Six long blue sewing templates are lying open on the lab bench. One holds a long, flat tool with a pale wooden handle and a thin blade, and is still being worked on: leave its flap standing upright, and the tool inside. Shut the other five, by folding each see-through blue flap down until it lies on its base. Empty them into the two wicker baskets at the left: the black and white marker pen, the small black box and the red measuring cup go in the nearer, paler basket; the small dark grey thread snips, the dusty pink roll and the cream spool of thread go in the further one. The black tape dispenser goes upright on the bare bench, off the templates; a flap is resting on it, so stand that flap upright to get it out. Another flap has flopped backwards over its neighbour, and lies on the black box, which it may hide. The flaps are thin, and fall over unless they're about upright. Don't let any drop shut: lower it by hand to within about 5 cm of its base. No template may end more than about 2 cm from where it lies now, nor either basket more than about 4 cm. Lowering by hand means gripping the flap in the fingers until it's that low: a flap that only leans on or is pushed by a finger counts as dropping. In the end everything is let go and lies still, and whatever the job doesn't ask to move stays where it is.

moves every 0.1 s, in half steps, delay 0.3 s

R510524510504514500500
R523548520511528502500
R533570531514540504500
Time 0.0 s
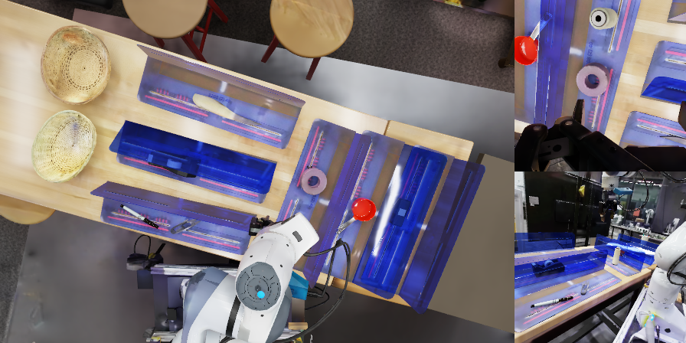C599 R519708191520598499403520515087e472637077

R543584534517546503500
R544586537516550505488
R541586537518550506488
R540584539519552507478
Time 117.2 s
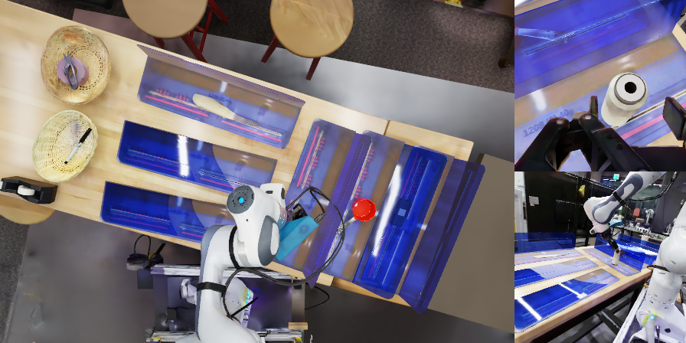C599 R531753170543578454428499430064e480636102

R516506496
R515502497
R514502499498496496500
R514502499498496496500
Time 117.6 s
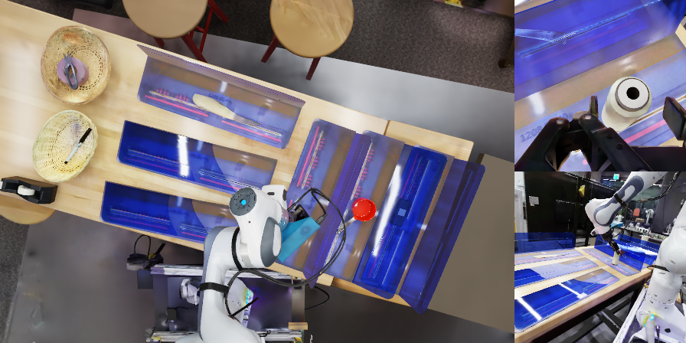C599 R532755169543578454428499430064e480637102

R510502499
R504502500
hold
hold
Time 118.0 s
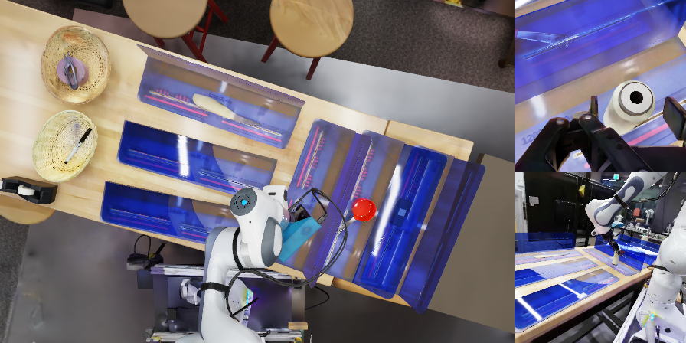C599 R533755169545577454429500430064e480637102

hold
hold
hold
hold
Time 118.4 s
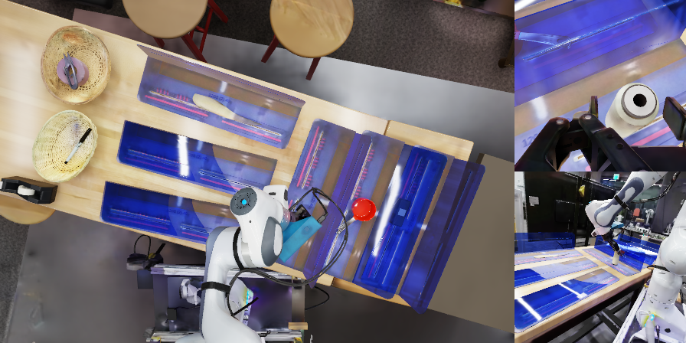C599 R534755169545577454429500429064e480637103

hold
hold
R501498498500500500460
R500498500500500500460
R500498500500500500460
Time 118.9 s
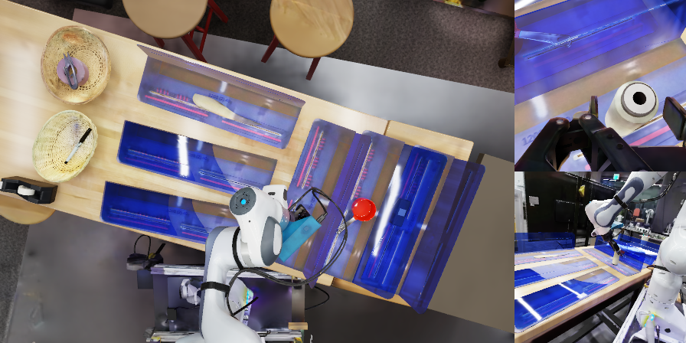C599 R533755169545577454430500429064e480637103

R500498500500500500460
R500498500500500500460
R500498500500500500464
R500498500500500500464
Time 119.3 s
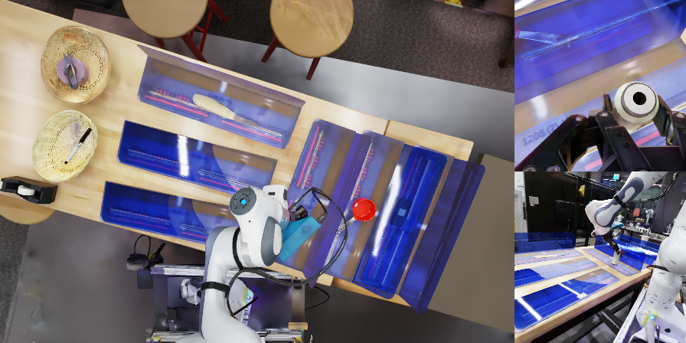C599 R533755169545577454430500429037e480637103

R500498500500500500464
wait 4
R497470501
R494442503503502499490
R470438520508502502490
R443444534513504505490
R433460536514504508490
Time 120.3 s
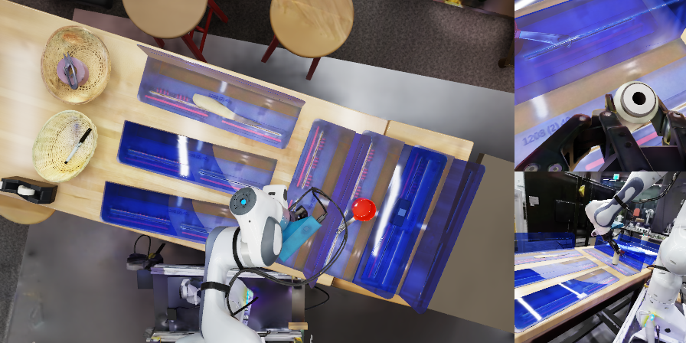C599 R534754169546577455429500429037e480636101

R420478539515508511490
R413488542516508512490
R409494547516510512490
R428496537513508510490
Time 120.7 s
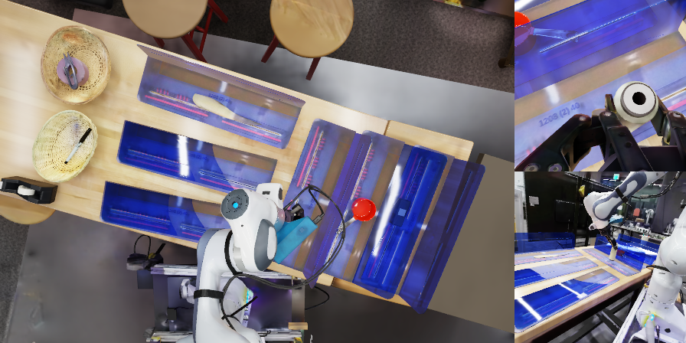C599 R526747176544581461429505430037e480636098

R428498541515508511490
R425500547518508513490
R414500557520508514490
R430500545516508512490
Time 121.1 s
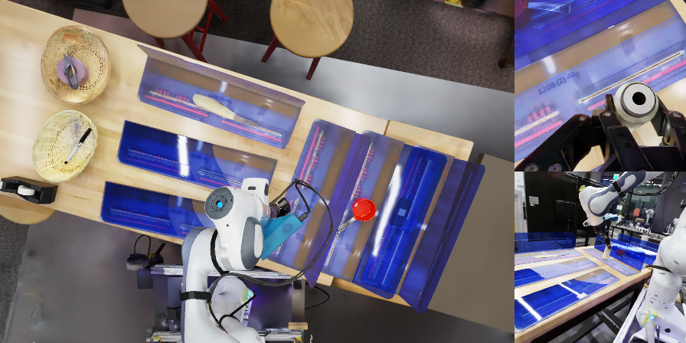C599 R516746182541585466427507432037e479636098

R426498548517508510490
R423500550517508510490
R412500558520508514490
R427500546515508511490
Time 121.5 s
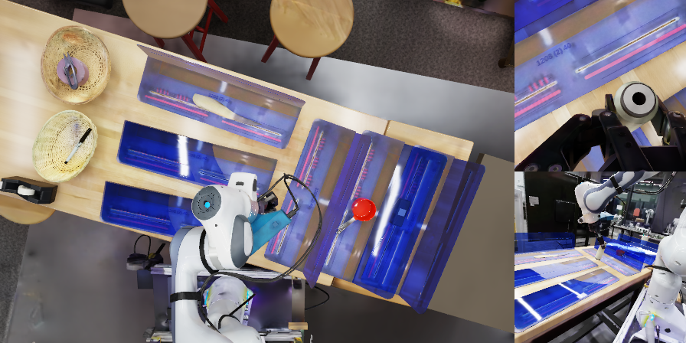C599 R508746188537588472426510434037e478636098

R426500548515508511490
R423502553516508512490
R414504561518508513490
R430504550515506511490
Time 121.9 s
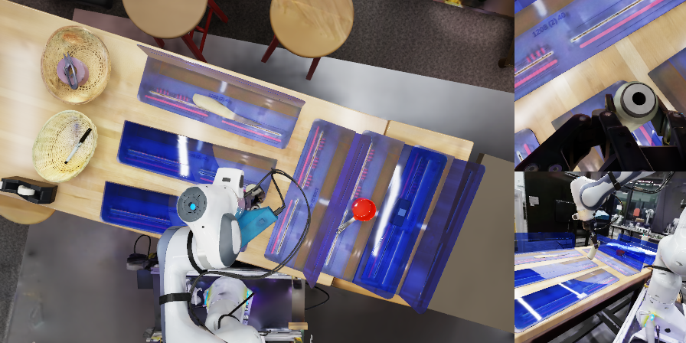C599 R498745194534592479424513437037e478636098

R429506551513508510490
R424506556515508511490
R413506563516508512490
R429506551513508510490
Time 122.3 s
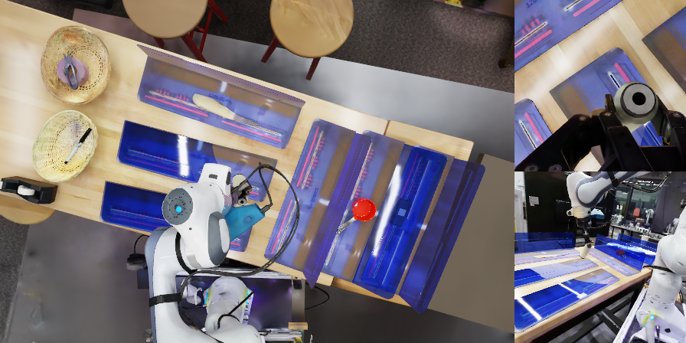C599 R488744200530594486422516439037e477636099

R426506552512508511490
R423506557514508512490
R413506563518508513490
R429508551513506510490
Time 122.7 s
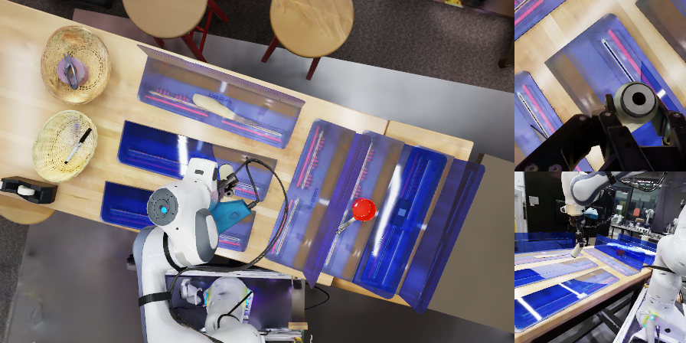C599 R479744207526596493420518443037e475636101

R426508552513508510490
R422508555514508512490
R413506563515508513490
R429508551512506511490
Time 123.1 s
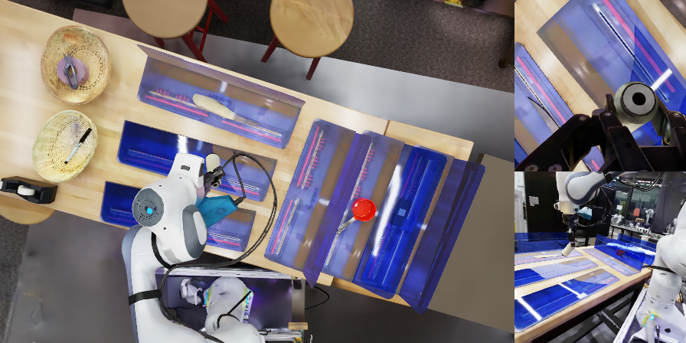C599 R469743214523597501418520446037e474636103

R426508552512506511490
R421508556515508511490
R413508563516508512490
R427510550512508511490
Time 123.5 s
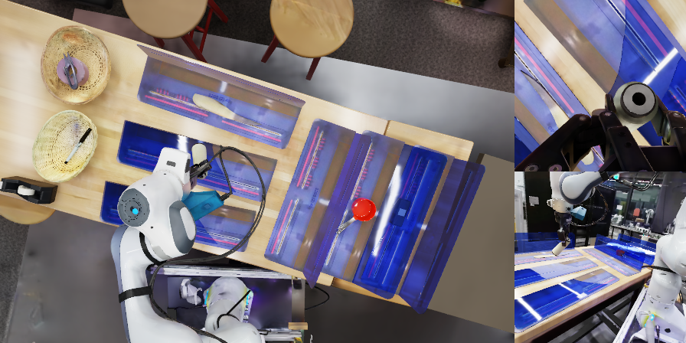C599 R459743221519598509416521449037e472637106

R426510552512506511490
R423510557514508512490
R413508563516508512490
R427510550510506510490
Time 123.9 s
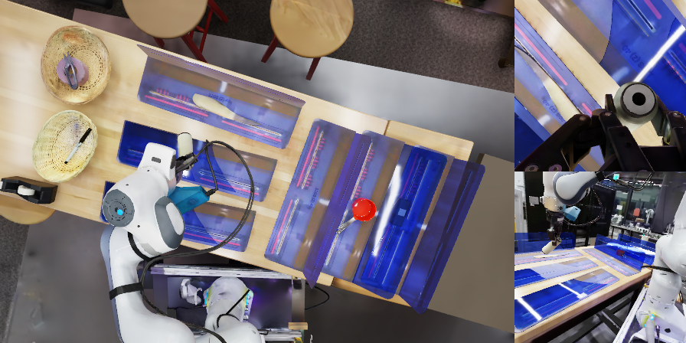C599 R450742228516597517415522453037e470637109

R425510554511506509490
R425510558513506510490
R415508567516508512490
R434510554514506508490
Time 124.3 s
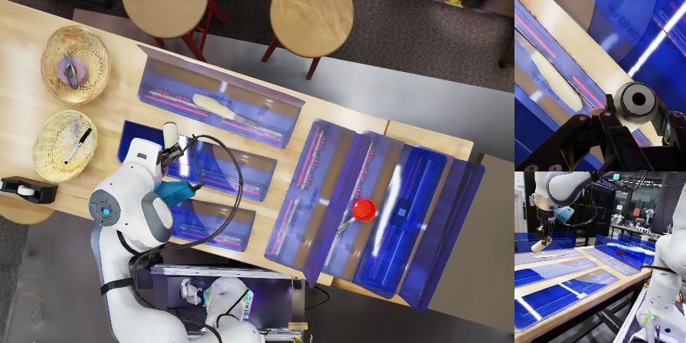C599 R438742235512596525412522457037e467639113

R433510556514506508490
R430510561515506506490
R420508567518506508490
R433510556513504505490
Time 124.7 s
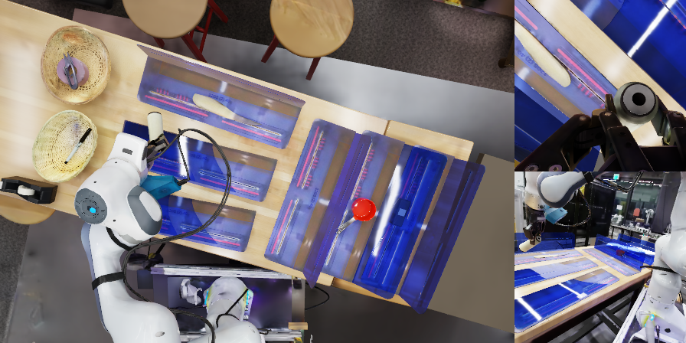C599 R430741241509595531410521461037e464640117

R432512558513504505490
R429510563515506506490
R421508570518506508490
R435512557515504506490
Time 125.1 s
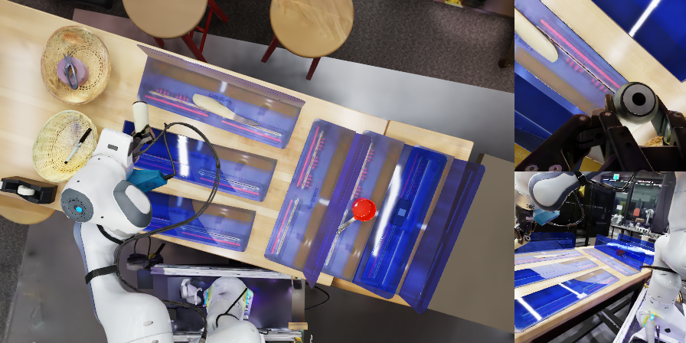C599 R419741248506592539409521465037e461642122

R432514558513504505490
R427516562515506506490
R418514570517506507490
R432516558513504505490
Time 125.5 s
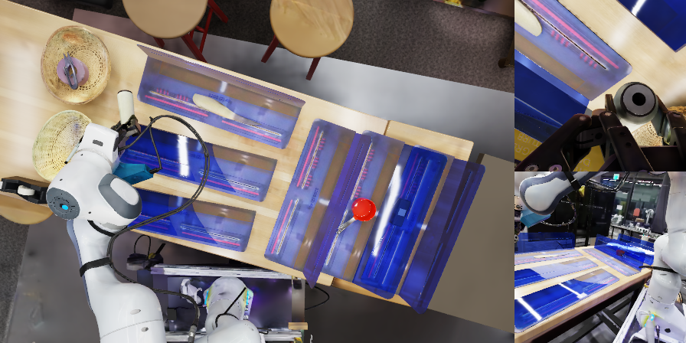C599 R411740254504589545407521468037e458644126

R433522561509504505490
R431528564509504505490
R424530572510504503490
R437528561508502502490
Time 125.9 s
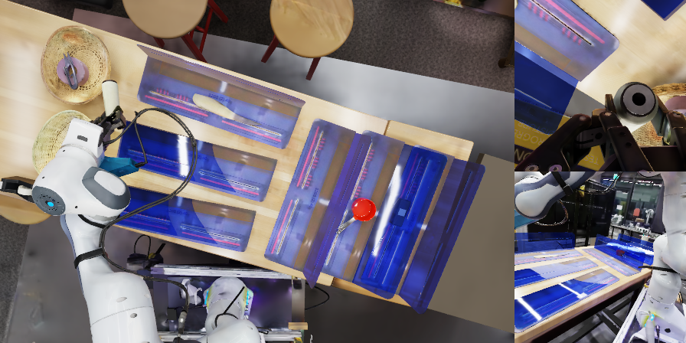C599 R401740260503586551406520472037e454648131

R435536562506502501490
R433540565
R427544571
R433562572
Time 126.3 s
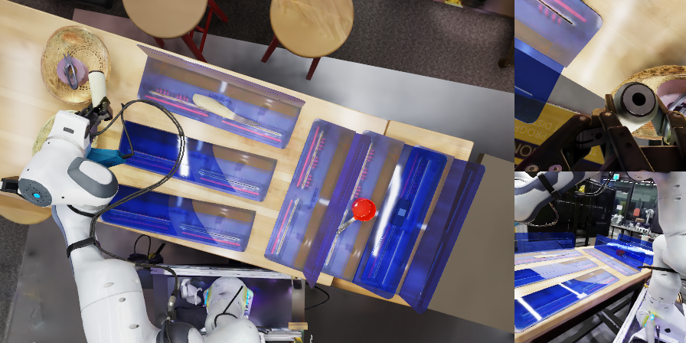C599 R391742267502584554405519473037e449653137

R444574569
R460572558501502498490
R477570549
R487562539
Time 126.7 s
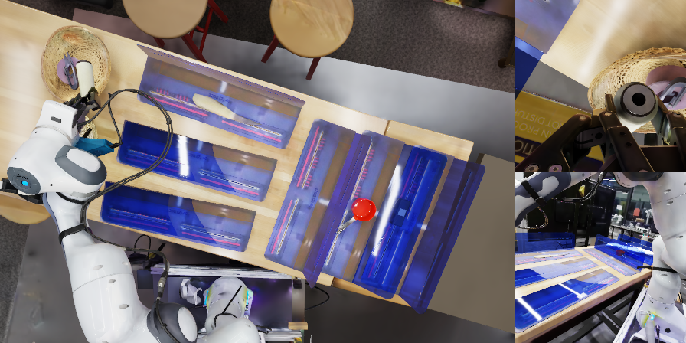C599 R382747274501583556405519473037e443660143

R493554533
R495548529
R495538525
R496534523
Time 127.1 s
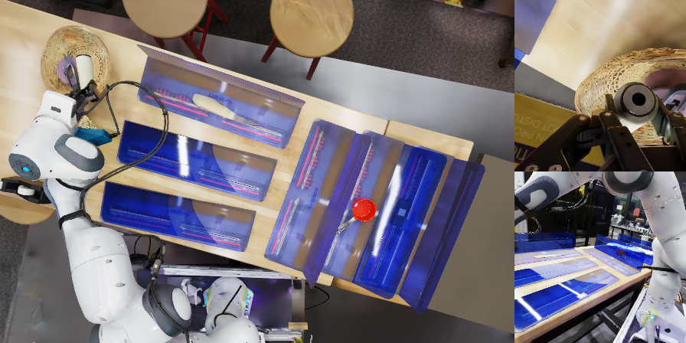C599 R380755279502583556405519474037e440667148

R495532520
R495534520
R496536519
R498538520
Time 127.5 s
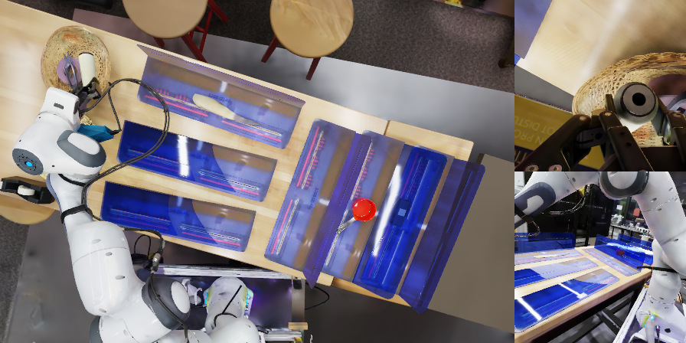C599 R380758280502583556405520474037e439670150

R498534520
R497526517
R498522515
R499520513
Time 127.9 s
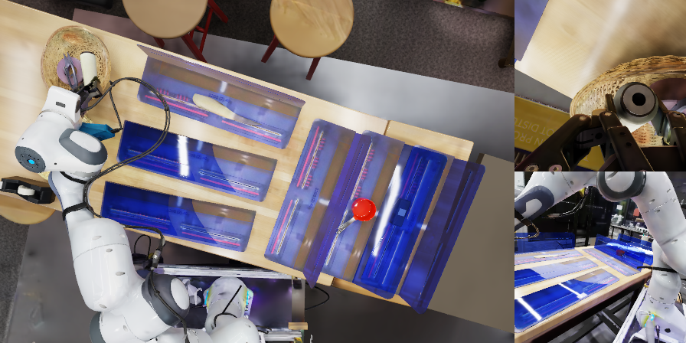C599 R380761281502583556405520474037e438671151

R500520512
R498518511
R499518509
R500514507
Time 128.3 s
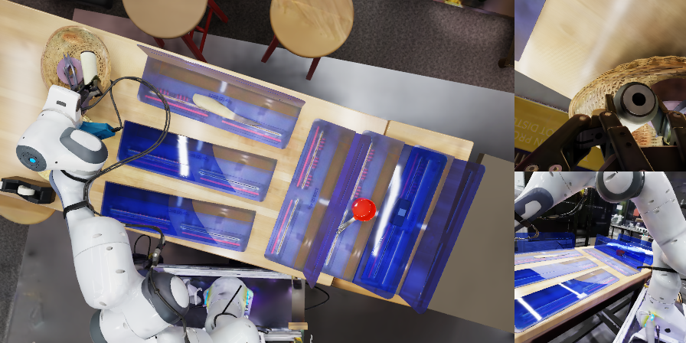C599 R379761282502583556405520474037e438673152

R501508505
R502502504
hold
hold
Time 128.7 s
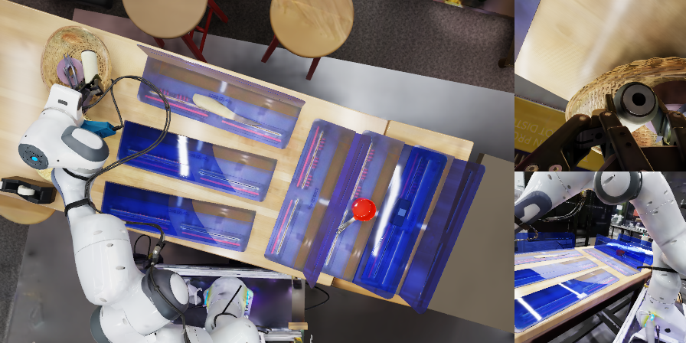C599 R379764283502583556405520474037e437674152

hold
R500500496
R500500496
R500500496
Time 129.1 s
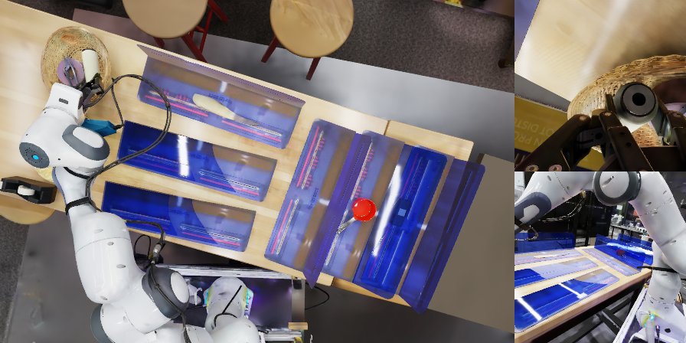C599 R379763284502583556405519474037e437674153

R500500496
R500500496
R500500496
R500500496
R500500496
R502500497
R502500497
R502500497
R502500497
R502500497
R502500497498500499517
R502500497498500499517
R503472483498502499517
R502444469498502499510
R522428453497502501500
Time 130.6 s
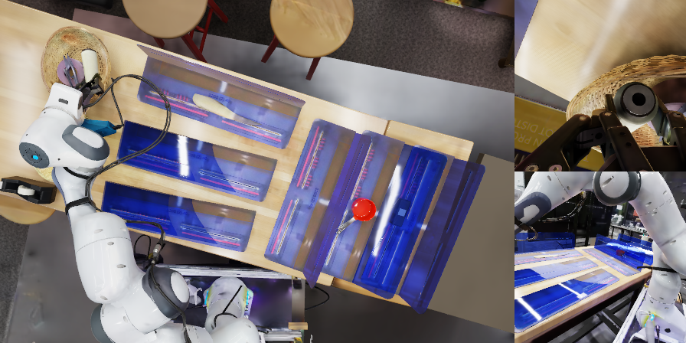C599 R379764283501583556405519474043e438674153

R542422439495504501500
R569440432493506500500
R588462431490508501500
R597480431487510502500
